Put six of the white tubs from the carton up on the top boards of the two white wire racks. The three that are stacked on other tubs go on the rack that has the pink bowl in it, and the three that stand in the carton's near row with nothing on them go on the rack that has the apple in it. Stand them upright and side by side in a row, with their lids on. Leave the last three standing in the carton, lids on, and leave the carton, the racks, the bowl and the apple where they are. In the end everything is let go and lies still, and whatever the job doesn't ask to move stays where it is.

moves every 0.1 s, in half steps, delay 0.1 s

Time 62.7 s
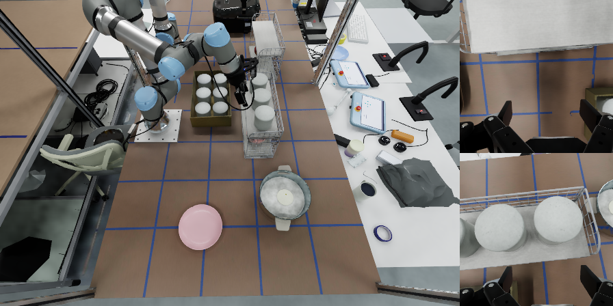C561 R518670414538593497493499400087 L519666592504600500499500400087

R498498494
hold
hold
hold
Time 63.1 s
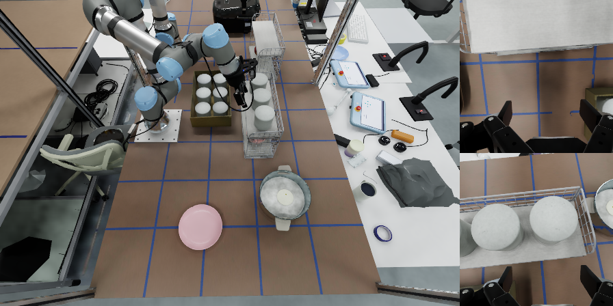C561 R517669413538593497493500400087 L519666592504600500499500400087

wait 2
L500500498
L500504492500506500500
L502508484500514502500
L502514472498524502500
L502522460498534504500
L503528446498544504500
L503534434496552506500
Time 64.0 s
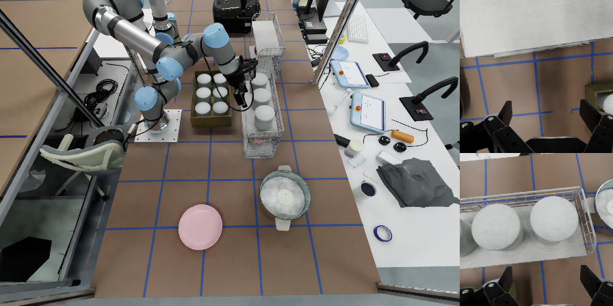C561 R517669413538593497493500400087 L519668589503600499488499401087

L501538422496562506500
L499544410494570506500
L495550400494578506500
L493554390494586506500
